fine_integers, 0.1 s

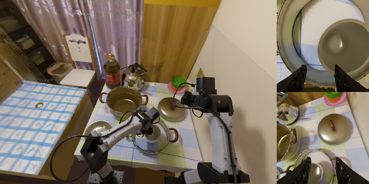R 345 -189 376, 66 7 -75, -19 -95 -26, 41. L 248 21 141, 21 -9 -97, 7 -99 10, 46. Camera -99 53 870, 69 4 -72, 9 -100 3
34543,-18905,37620,-27505,4012,-10261,4134,24767,2149,14079,30257,1200,3172,4623

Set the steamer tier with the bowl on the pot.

34552,-18905,37628,-27509,4012,-10260,4144,20560,4472,15858,30860,4623,3886,4724
